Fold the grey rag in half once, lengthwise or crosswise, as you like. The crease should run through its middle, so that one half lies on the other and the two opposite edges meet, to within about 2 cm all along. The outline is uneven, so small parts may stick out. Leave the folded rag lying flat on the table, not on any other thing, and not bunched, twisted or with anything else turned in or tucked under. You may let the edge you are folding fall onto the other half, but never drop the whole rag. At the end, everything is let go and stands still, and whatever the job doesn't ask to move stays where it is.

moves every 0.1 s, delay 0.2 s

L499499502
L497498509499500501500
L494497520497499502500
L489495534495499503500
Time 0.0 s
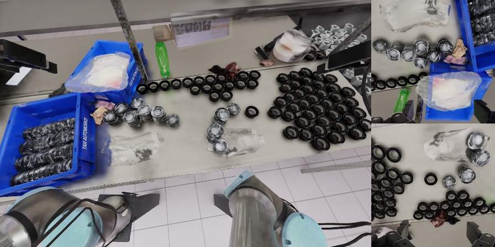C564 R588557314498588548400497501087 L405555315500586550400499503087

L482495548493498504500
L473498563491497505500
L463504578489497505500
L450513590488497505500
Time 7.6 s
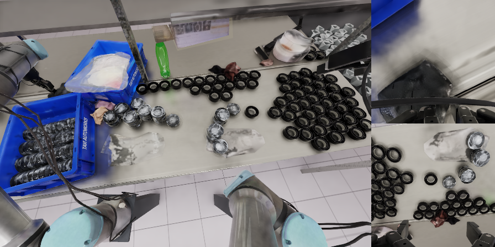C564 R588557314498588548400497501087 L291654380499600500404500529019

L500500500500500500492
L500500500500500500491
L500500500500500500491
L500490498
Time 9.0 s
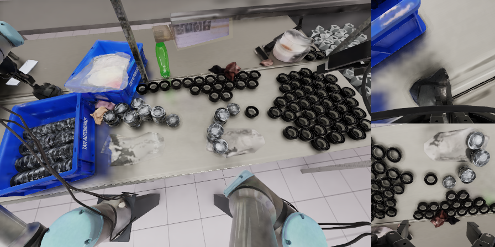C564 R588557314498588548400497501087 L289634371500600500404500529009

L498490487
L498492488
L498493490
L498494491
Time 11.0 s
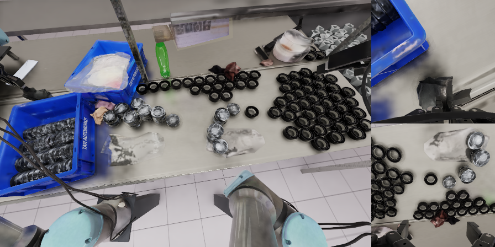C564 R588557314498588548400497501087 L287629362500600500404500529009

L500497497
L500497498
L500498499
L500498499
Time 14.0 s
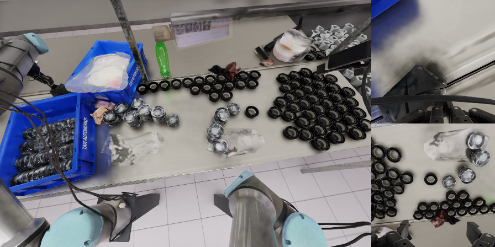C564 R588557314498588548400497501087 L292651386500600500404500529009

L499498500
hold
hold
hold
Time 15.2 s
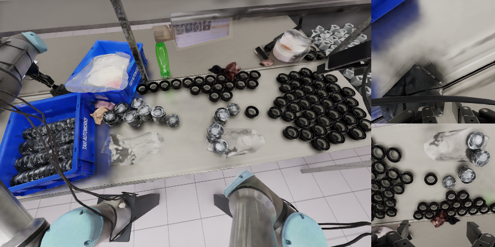C564 R588557314498588548400497501087 L292650385500600500404500529037

L500435500500500500539
L500448500500500500534
L500463500500500500522
L500478500500500500508
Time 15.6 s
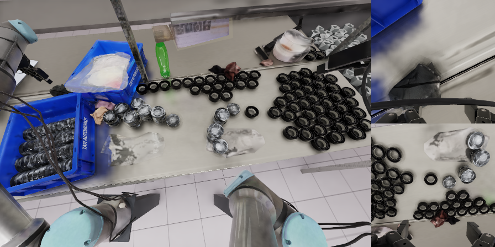C564 R588557314498588548400497501087 L292638386500600500404500529072

L500489500
L500495500
L500497500
hold
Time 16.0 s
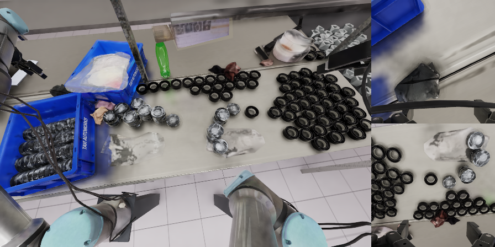C564 R588557314498588548400497501087 L292631386500600499404500529087

hold
hold
hold
hold
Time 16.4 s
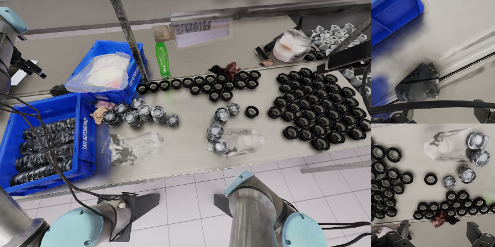C564 R588557314498588548400497501087 L292630386500600500404500529087

hold
hold
hold
hold
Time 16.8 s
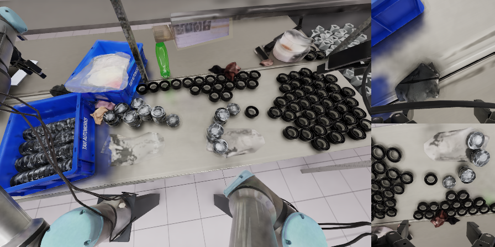C564 R588557314498588548400497501087 L292630386500600500404500529087

hold
hold
hold
hold
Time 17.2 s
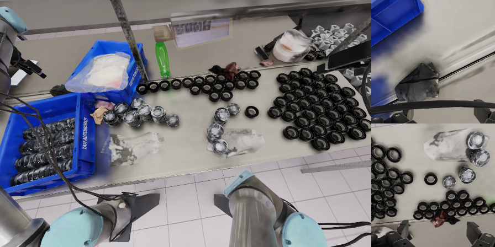C564 R588557314498588548400497501087 L292630386500600500404500529087

hold
hold
hold
hold
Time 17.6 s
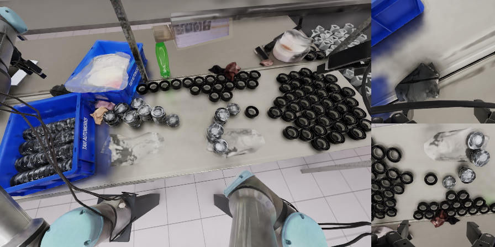C564 R588557314498588548400497501087 L292630386500600500404500529087

done
